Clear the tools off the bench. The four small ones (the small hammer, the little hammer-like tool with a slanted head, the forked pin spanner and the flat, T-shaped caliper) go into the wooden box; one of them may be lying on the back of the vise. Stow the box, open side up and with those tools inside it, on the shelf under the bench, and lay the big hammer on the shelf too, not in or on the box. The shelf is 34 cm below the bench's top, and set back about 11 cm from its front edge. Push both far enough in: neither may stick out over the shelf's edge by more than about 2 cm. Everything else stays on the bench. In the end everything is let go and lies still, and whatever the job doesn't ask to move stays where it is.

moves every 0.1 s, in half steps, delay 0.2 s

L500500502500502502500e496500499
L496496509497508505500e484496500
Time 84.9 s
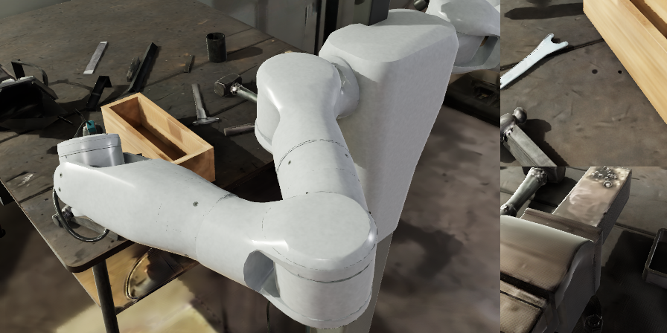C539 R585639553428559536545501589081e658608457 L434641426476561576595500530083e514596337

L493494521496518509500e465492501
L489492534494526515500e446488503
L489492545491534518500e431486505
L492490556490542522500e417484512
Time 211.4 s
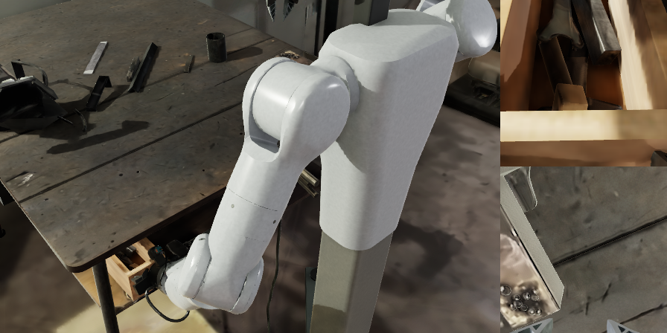C539 R518629565495598517403500475023e589547524 L433753468447558562576499565069e486654382

L510502484
L510502486
L507502487
L507502489
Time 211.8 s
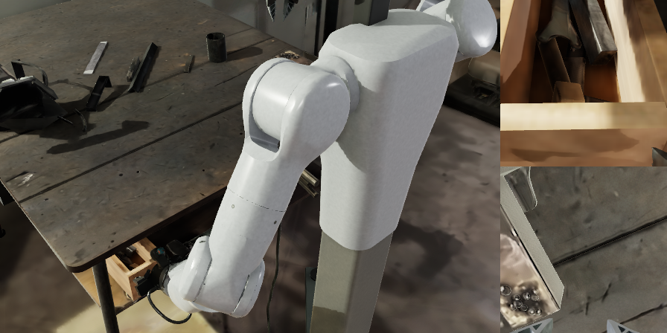C539 R518629565495598517403500475023e589547524 L435753466447558562576499565069e486653380

L507500489
L507500489
L505502489
L504502491
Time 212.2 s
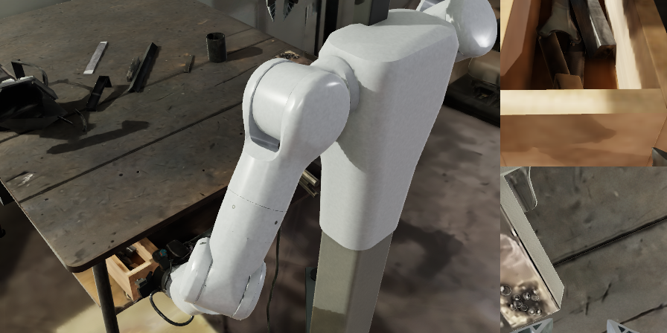C539 R518629565495598517403500475023e589547524 L436753464447558562576499565069e487653379

L504500491
L506500491
L504502491
L504502491
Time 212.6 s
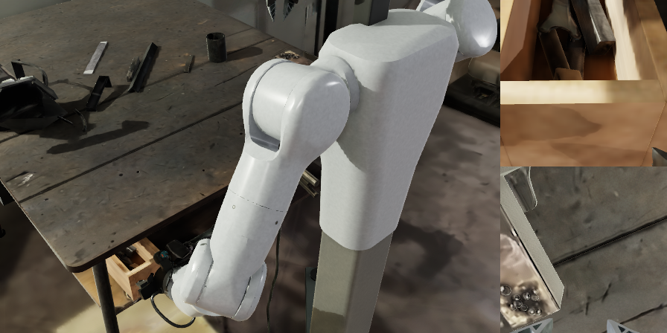C539 R518629565495598517403500475023e589547524 L437753463447558562576499565069e487653378

L506502491
L506500491
L506500491
L504500491
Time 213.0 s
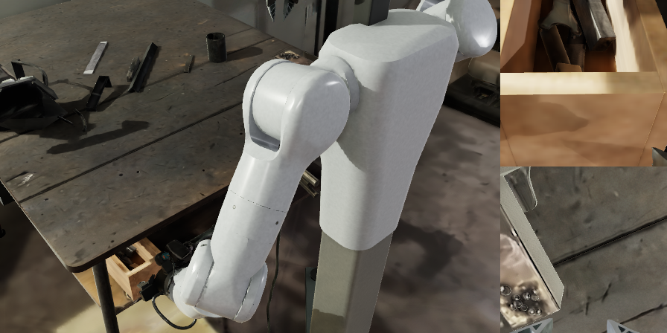C539 R518629565495598517403500475023e589547524 L438753462447558562576499565069e487653377

L504502491
L501502494
L501502494
L501502496
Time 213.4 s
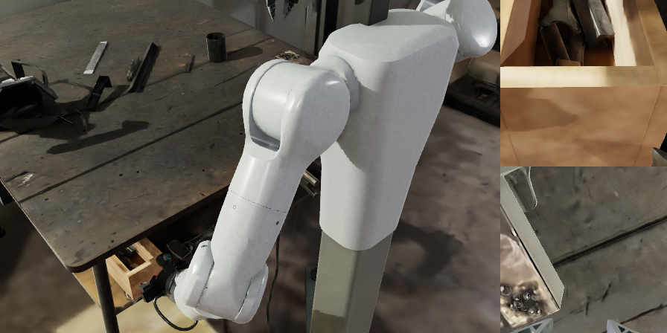C539 R518629565495598517403500475023e589547524 L439753461447558562576500565069e487652377

L501500496
L501502496
L501502496
L501502496
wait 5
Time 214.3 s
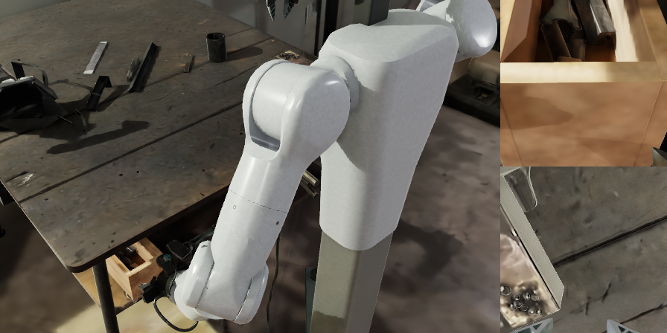C539 R518629565495598517403500475023e589547524 L439753461447558562576500565069e487652376

hold
hold
hold
hold
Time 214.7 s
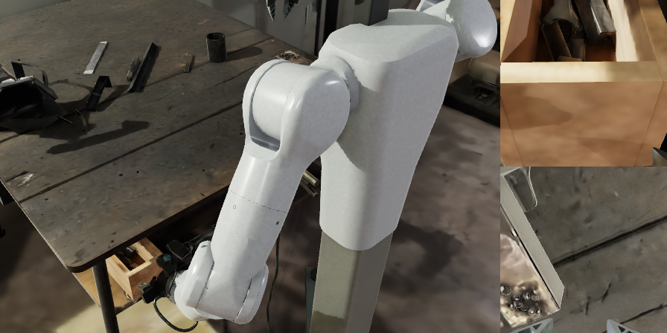C539 R518629565495598517403500475023e589547524 L439753461447558562576500565069e487652376

hold
hold
hold
hold
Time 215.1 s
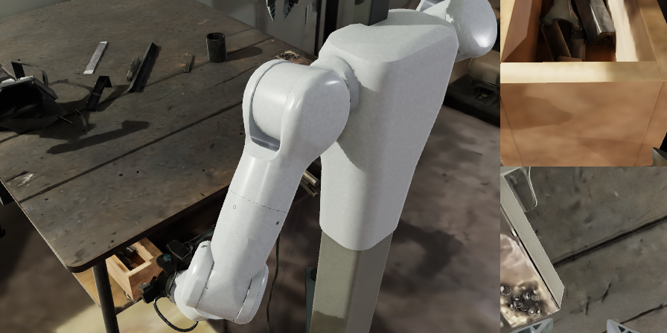C539 R518629565495598517403500475023e589547524 L439753461447558562576500565069e487652376

hold
hold
hold
hold
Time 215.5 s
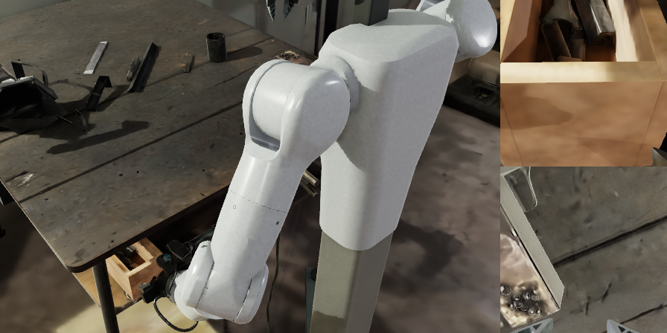C539 R518629565495598517403500475023e589547524 L439753461447558562576500565069e487652376

done
